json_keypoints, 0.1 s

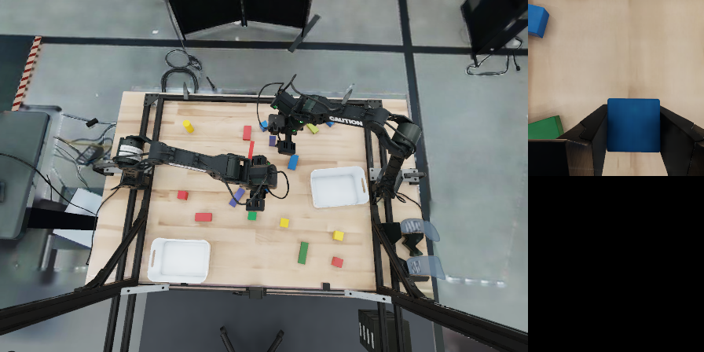R 175 -62 84, -1 41 -91, -100 1 2, 69. L -20 -19 80, 0 -41 -91, -100 1 -1, 30. Camera -213 -27 965, 26 1 -97, 3 -100 -1
{"right": {"points": [176.6, -111.1, 193.7, 219.7, -62.2, 83.6, 130.6, -61.7, 85.0]}, "left": {"points": [-20.9, 30.6, 188.8, -45.3, -18.8, 79.3, 4.4, -19.4, 79.8]}}

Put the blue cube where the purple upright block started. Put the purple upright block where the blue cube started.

{"right": {"points": [176.3, -101.0, 174.2, 220.3, -52.4, 64.0, 129.9, -51.6, 65.3]}, "left": {"points": [-21.1, 30.6, 188.8, -30.6, -19.0, 79.5, -10.6, -19.2, 79.7]}}
